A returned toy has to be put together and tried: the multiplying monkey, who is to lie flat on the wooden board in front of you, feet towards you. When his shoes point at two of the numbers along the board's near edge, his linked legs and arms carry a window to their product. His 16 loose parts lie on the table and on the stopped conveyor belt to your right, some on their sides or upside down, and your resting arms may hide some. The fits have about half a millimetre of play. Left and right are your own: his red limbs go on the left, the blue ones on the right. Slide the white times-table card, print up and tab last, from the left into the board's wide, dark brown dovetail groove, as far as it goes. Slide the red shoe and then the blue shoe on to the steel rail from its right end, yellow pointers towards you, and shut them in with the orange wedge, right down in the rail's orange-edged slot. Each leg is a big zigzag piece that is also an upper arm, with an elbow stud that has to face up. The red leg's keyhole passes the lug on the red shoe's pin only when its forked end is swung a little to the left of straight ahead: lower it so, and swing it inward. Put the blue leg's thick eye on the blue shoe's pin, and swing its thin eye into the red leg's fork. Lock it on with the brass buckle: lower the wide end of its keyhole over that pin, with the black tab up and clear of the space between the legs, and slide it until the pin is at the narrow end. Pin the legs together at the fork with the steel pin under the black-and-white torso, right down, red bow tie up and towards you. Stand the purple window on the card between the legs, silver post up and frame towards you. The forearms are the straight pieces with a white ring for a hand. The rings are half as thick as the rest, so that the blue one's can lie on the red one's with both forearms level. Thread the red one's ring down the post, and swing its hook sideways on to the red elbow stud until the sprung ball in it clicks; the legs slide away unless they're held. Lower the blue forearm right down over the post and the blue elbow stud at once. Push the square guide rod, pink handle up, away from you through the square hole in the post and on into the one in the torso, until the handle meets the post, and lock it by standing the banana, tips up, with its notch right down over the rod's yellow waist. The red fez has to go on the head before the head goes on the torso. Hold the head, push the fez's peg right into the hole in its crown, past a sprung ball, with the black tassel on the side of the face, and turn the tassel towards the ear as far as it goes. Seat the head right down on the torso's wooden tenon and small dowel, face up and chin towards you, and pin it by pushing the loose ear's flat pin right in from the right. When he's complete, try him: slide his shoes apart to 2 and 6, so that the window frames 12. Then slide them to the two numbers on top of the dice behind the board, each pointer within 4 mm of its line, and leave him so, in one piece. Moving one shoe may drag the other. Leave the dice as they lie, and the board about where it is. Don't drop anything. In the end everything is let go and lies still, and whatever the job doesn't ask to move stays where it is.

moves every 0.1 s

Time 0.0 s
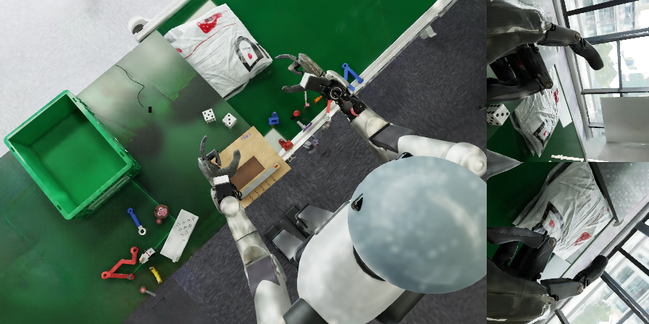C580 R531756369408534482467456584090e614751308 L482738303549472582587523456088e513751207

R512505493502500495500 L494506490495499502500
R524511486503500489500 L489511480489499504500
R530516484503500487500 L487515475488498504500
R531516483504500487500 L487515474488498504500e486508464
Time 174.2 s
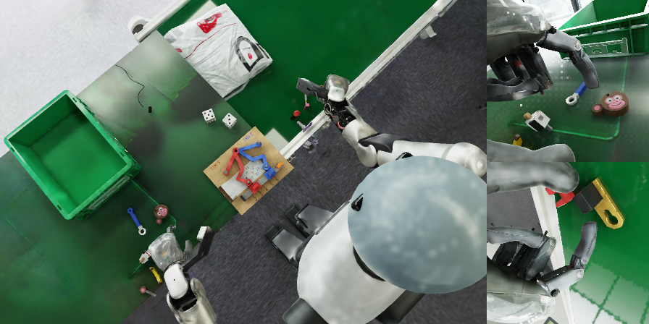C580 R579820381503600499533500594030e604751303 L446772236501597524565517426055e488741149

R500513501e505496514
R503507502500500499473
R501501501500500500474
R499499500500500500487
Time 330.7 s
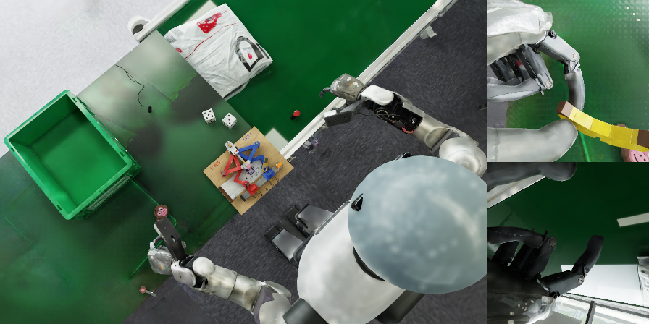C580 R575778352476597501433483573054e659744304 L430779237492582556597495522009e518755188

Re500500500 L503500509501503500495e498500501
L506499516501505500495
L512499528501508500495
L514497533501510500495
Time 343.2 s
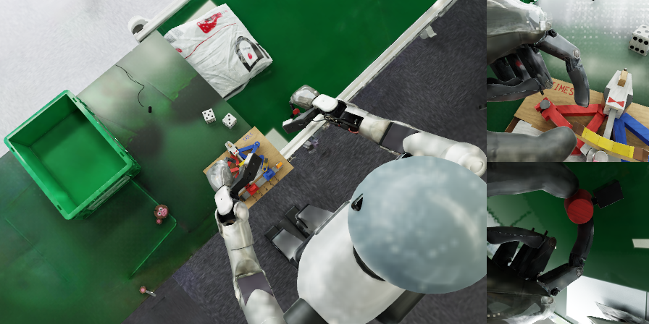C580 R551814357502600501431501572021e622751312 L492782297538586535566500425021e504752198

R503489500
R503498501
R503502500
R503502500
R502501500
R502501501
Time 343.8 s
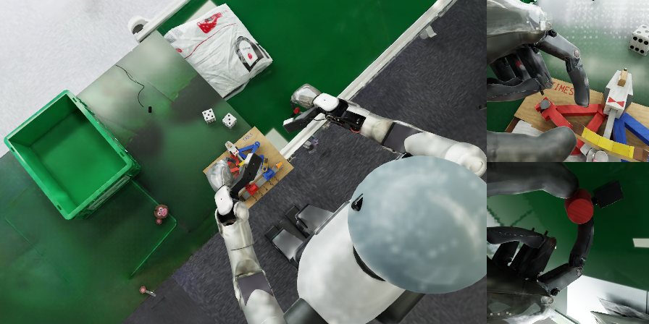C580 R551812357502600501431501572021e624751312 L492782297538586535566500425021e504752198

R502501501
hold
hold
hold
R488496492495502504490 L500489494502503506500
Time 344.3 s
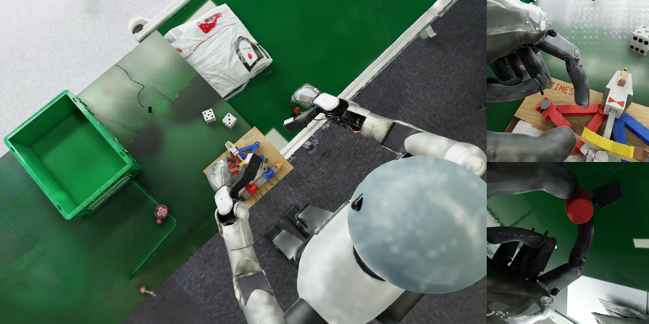C580 R551812357501600499431501573021e624751312 L492781297537586535566502425022e503753197

R475491485490503508490 L501479488504506512500
R475491486491502507490 L501483488503505510500
R475489487491502507490 L502484488503505510500
R472487484488503508490 L502479487504507513500
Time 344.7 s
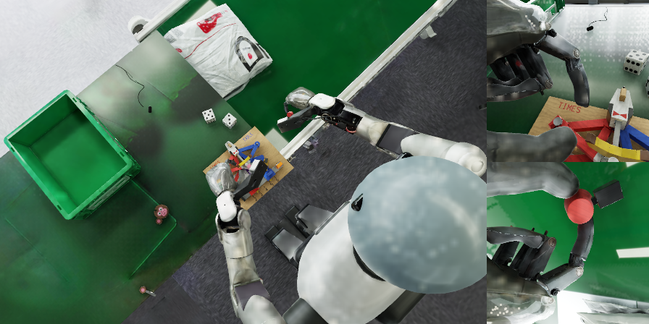C580 R542808351491598485434506575021e619751310 L493772292526589538558516420022e501753191

R475489486491502507490 L502483488504506511500
R476488486491502507490 L501483490504505511505e499501488
R473485483488502508490 L501479490504506512505e498500489
R476486485490501507490 L501482492504505509500
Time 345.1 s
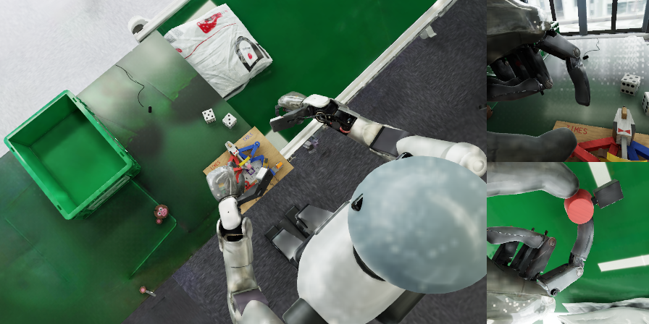C580 R533803345480593470436510576021e614752308 L493764288515590542548530418024e498753187

R477486485490502507490 L500482494504505511505
R474484483488502507490 L500479496504506513505
R477485485490501506490 L499481498504505510500
R475482484489501507490 L498478502504506512506
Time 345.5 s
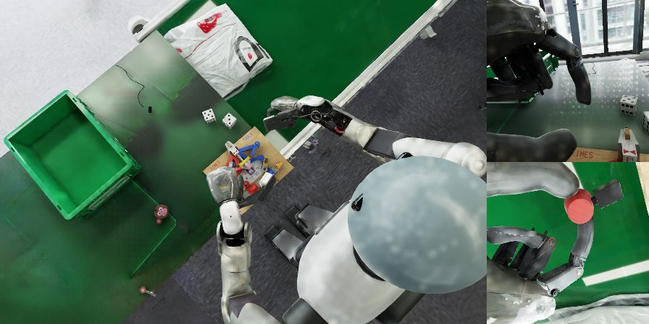C580 R524798339471585457437517575021e608751306 L493757287504589546536541416027e493752185

R471478480485502508490 L498472505505508516505
R467473476483501508490 L496468509507509517508
R468472476483501508490 L495469511507508517508
R470470476483500508490 L494469513506508517510
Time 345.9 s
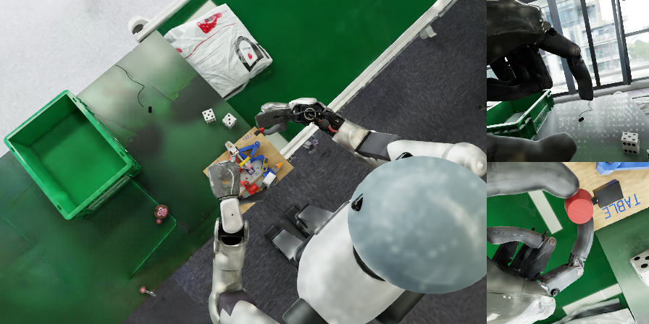C580 R513788330461569438436528571021e600750303 L491745291490584554515555418034e485748188

R471470475482499507490 L494468514506508517508
R474471478484499506490 L493487516505505512507
R476472479485499506490 L493507518503503506505
R482478484489499504490 L496514514500502503500
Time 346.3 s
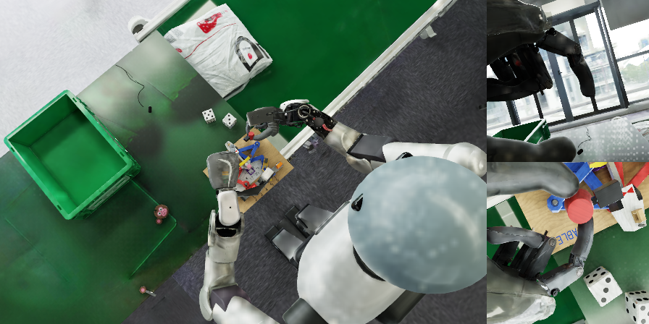C580 R503777322457549424432538563021e593747300 L489742297482578560502561421039e480745193

R483477484489499503490e491495500 L499506507
R482474482487499504490e491495501 L500501502
R487479486490498503490
R486478485489498503490 Le493496500
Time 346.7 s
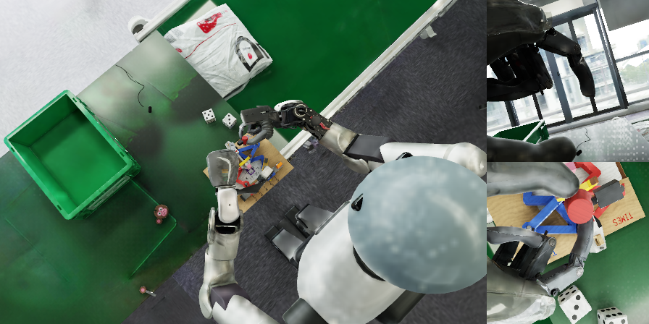C580 R498768316457534416430545555021e589746299 L489742299482578560501561421040e480744194

R485476485488498503490 Le492495500
R486476484489498504490
R492485491494498502490e498497503
R494489492496498501490e500498506
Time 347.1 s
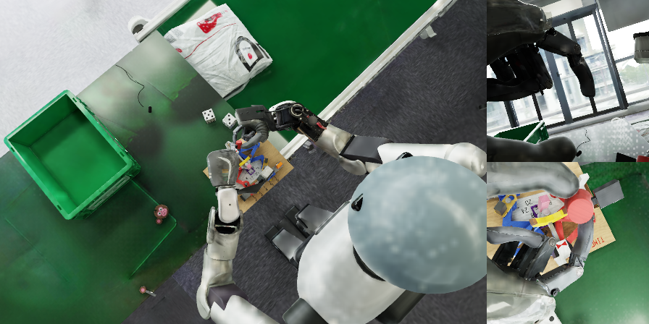C580 R494760311458520412426549546021e585744298 L489742299482578560500561421040e478743194

R496491496496499500490
R495489494495499501490
R494489493496499502490
R495491494497499501490e501499507
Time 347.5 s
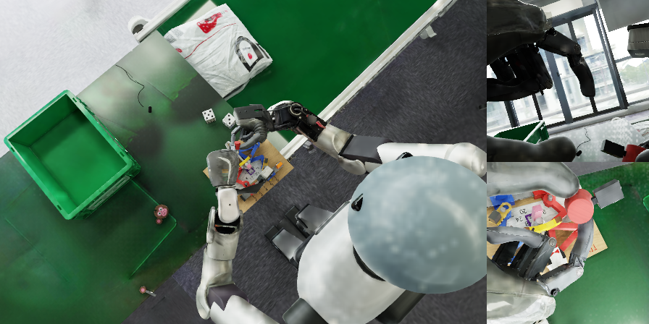C580 R492756309459513410425551542021e585743298 L488742299482578560500561421040e478743194

R496493495497499501490e504499510
R499498500499499500490
R498496499498499500490
R498494497
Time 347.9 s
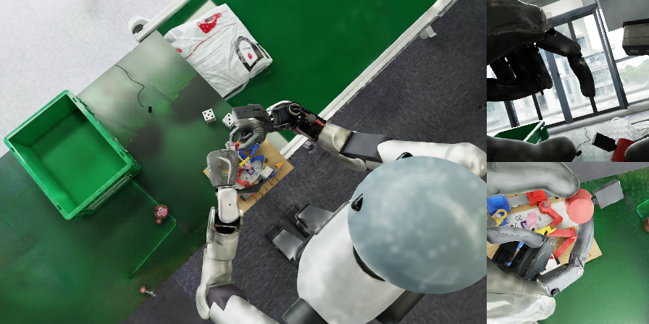C580 R491755308459510409425552540021e586743301 L489742299482578560500561421040e478743194

R497494496498499500490e503499508
R497495497e505499512 Le495497500
R500501502 Le495497500
R500500502
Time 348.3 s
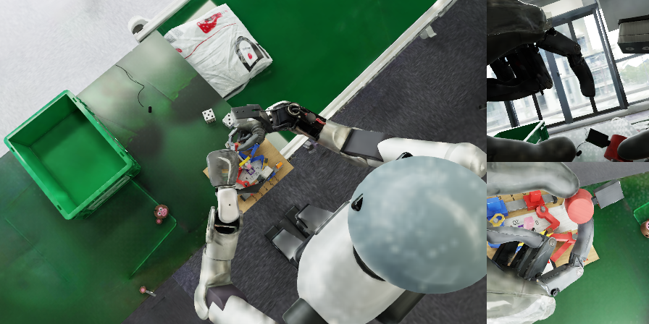C580 R491754307460508409424553538021e586742303 L488742299482578560500561421040e477742194

hold
hold
L499506505499500500490
L497511509499500500490
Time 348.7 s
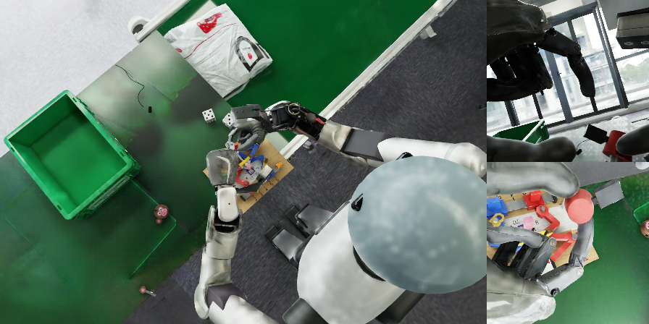C580 R490754307460509409424553538021e586742304 L488744300482579559500560420037e477742195

L498509509
L499508508500501500493
L499507507500501500493
L499506505
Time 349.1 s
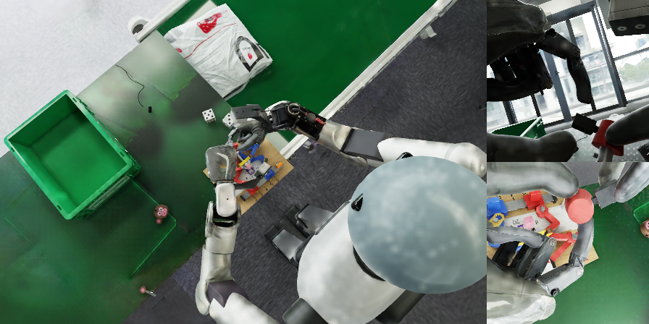C580 R490754307460509409424553538021e586742304 L487748303482579559500560420028e478742197

L500503503
L500502503
L500503504
L500504504
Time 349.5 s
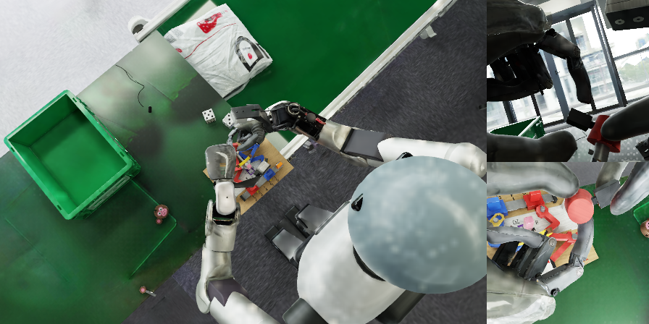C580 R490754307460509409424553538021e586742304 L486749304482579559500560420028e478742198

L500504504
L500503503
L501501502500500501474e495496502
L501499501500500501474e495496501
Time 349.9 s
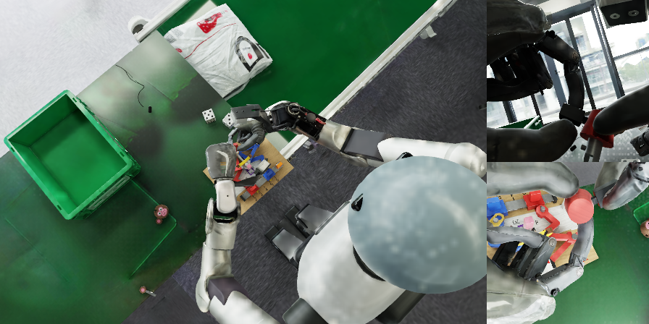C580 R490754307460509409424553538021e586742304 L487751305482579559500560420009e478742198

L499498500501501500495
L499499500501500500495
L499499500500500500495
hold
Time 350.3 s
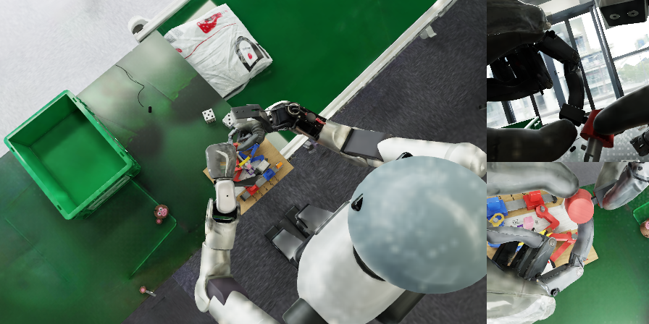C580 R490753307460509409424553538021e586742304 L487751305482579559499560420009e477741198

hold
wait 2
R501500500500500500523
R501500500500500500523
R500501500500500500513
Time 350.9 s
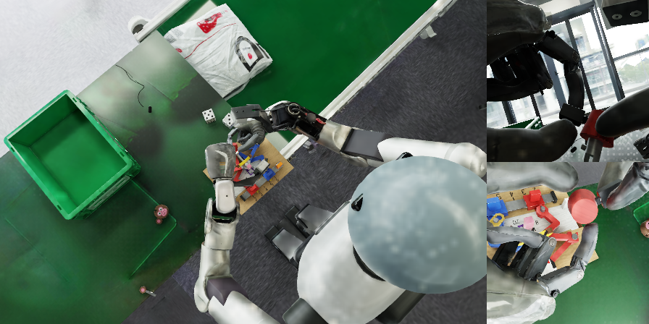C580 R490754307460509409424553538033e586742304 L486750305482579559499560420009e477741198

hold
hold
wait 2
R505498510
R509498519
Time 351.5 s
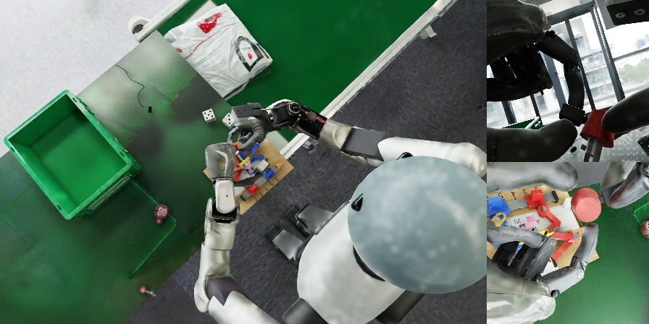C580 R492753309461508408424553538034e587742305 L486750305482579559499560420009e477741198

R507499517
R505500514e508497517
R506500513e509496519
R507502517
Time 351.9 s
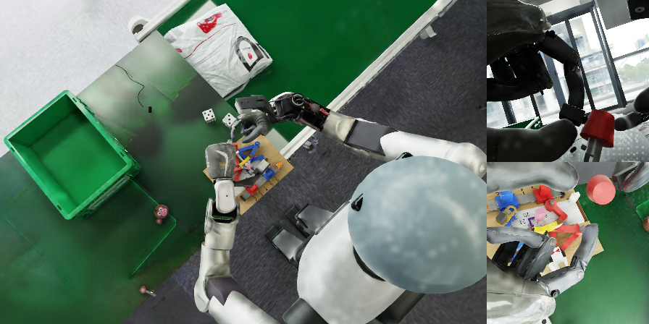C580 R494753315460508409424553538034e590741311 L486750305482579559499560420009e477741198

R505500513
R504499509
R503499508
R503500507e506496513
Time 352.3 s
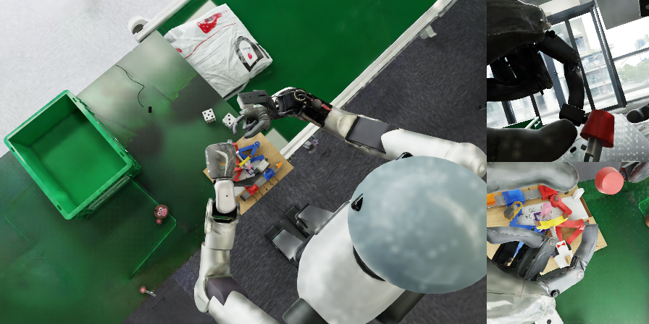C580 R495752318460508409424553538034e591740313 L486750305482579559499560420009e477741198

R503500507e507496514
R504502510
R502500507
R501500503
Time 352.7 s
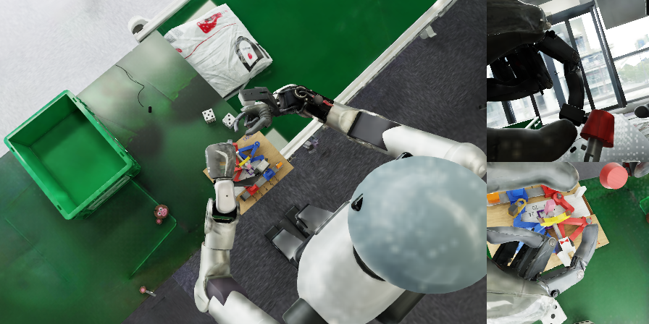C580 R497752320460509409424553538034e592739317 L486750305482579559499560420009e477741198

hold
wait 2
R505497498506500505500 L504500499498502493495
R509494495513499509500 L507500498495504485495
R512495493515498510500 L506499498494504483495
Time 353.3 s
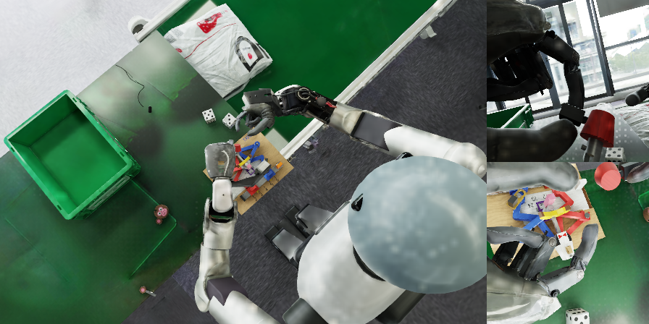C580 R499750319460516410419540543034e596741317 L489750304496583555504555417009e477741199

R513496494515498510500 L506499498494503484495
R513496494515498510500 L506498498494503484495
R513496494515498510500 L506498498495504484495
R512495494515499510500 L506499498495504484495
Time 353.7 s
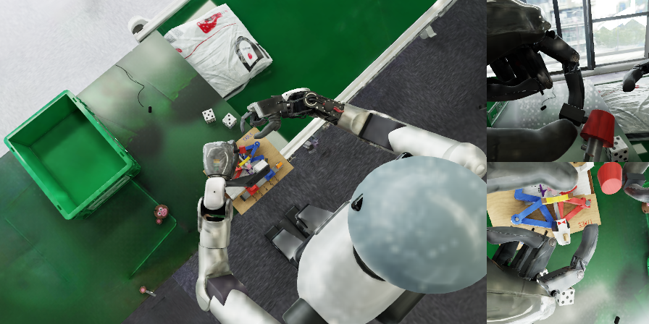C580 R503747317459530414413516547034e603744318 L492750303520586547512546412009e478741200

R512495494515499510500 L506500498494504483495
R513495493515498511505 L506499498494504483495
R513495494515498510505 L505498499494503484495
R512495494515498510505 L505498499495503484495
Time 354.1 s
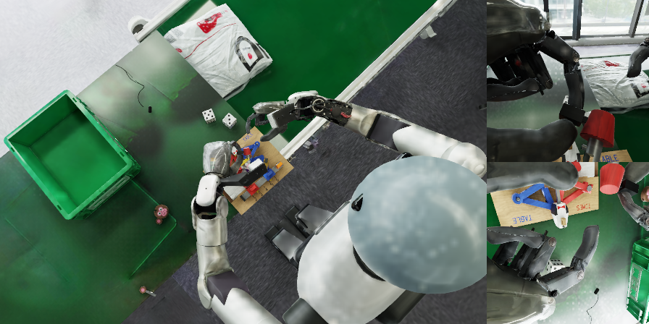C580 R508744314455542421411491546037e609745318 L495750302544581537516533407009e479742202

R512495494515498510500 L506498499495504484495
R512495493515499510505 L506499498494504483495
R512495493515499511500 L506498499494504483495
R512495493515498510500 L506498499494504484495
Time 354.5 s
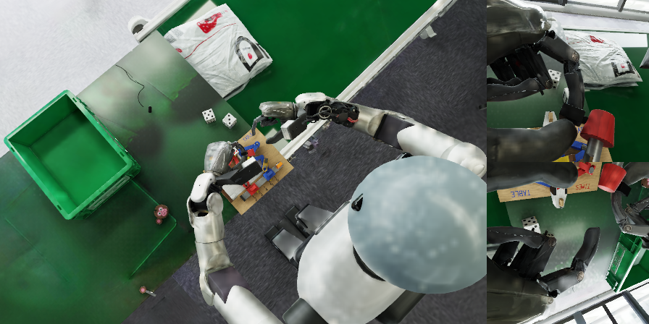C580 R513741311449552431414467539040e615746319 L498750301566570526517520404009e481742204

R512495494515498510500 L506498499495504484495
R512494494515498511506 L506498499495504484495
R513495493515498510506 L506499499494504484495
R513494493515498510507 L506498499494504483495
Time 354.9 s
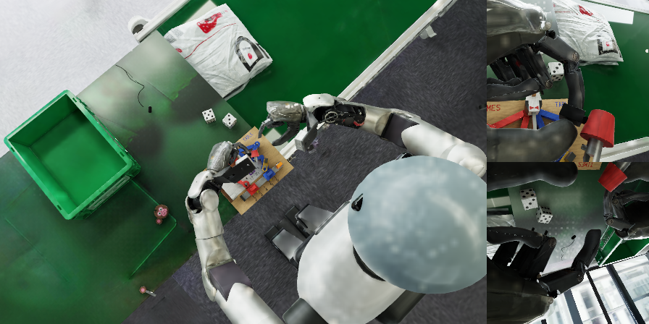C580 R517738309442558442420446526044e620745321 L502750299583553516514508401009e483741207

R512494494515498510506 L506499499494503483495
R511495493515498510506 L507499499494503484495
R511495493516498511505 L507499498494504484495
R503502492510499507505 L505500499495503487495
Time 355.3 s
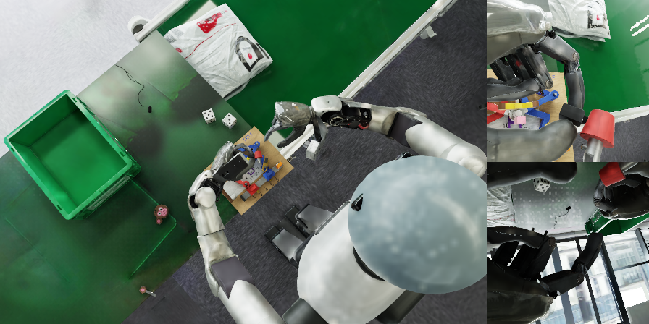C580 R521736306435560454429431511050e624745322 L505750298594533507509496400009e485742210

R495508492503500502500 L503499500497502491495
R492508491 L502499500498502494495
R493505492501500501500 L501499500499501495495
R495504494 L501498501499501496495
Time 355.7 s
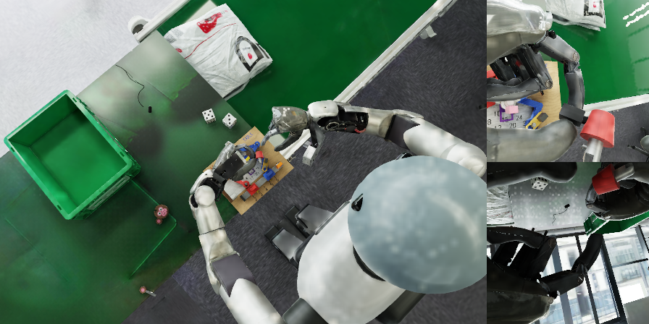C580 R519739304434560455430430509051e622746320 L506750298597524504506492400009e486741211

R496503495 L501499500499501497495
R496503496 L500499500499500497495
R498502497 L501499500498501494495
R499501498 L504500499496502490495
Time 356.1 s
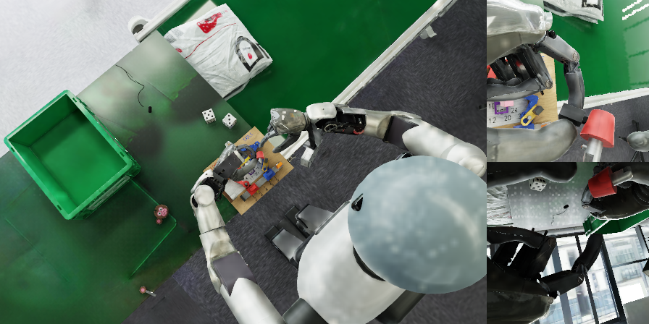C580 R518740303434560456430429509051e621746320 L507750298599516501503489401009e487741212

L505499499496503489495
L502500500498502494495
hold
hold
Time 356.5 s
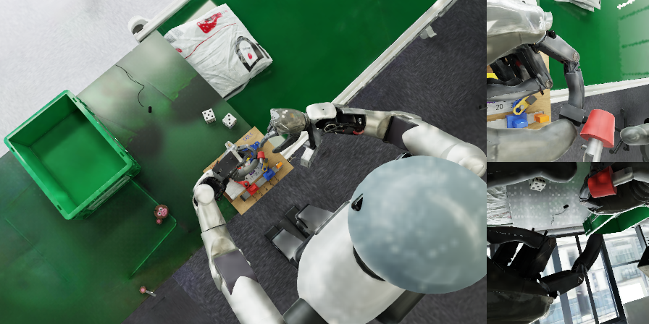C580 R518740303434560455430429509051e621746319 L508750298600508499500486401009e488741214

hold
hold
hold
R494505496500499500490
R490509494500499500490
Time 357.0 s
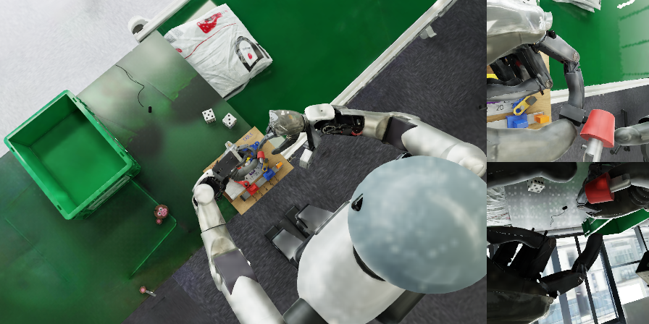C580 R516742301434560455430430509048e620747319 L507749298600509499500486401008e487741214

R490506494
R492505495499499500493
R493504495499499500494
R493503496
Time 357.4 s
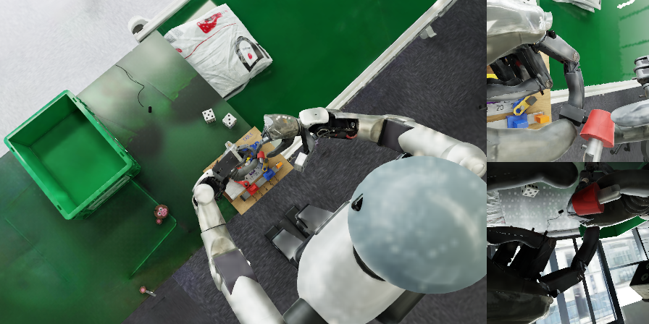C580 R513744299435560454429430509039e617747317 L507750298600509499500486401008e487741214

R495502498
R496502498
R496502498
R496502497
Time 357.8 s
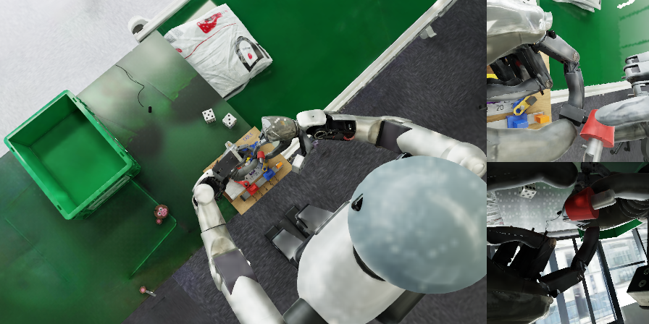C580 R512746298435560454429430509039e615748316 L507750298600509499500486401008e487741214

R495502497
R497501498
R498500500500500501463
R499499501500500501463
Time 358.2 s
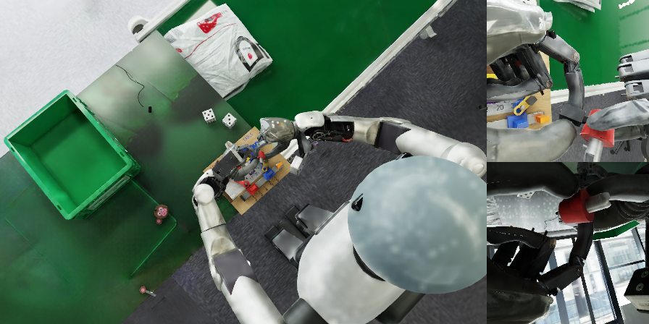C580 R511746298434560454430429509020e614748316 L507750298600509499500486401009e487741214

R500499500500500500484e500497505
R500499500500500500484e501497505
R500499501501500500484
hold
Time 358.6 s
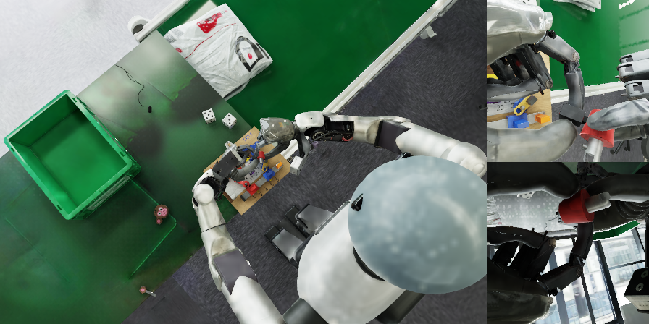C580 R511746297434560454430429509020e614747316 L507750298600509499500486401009e487741214

hold
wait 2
L500500500500500500523
L500500500500500500523
L500500500500500500514
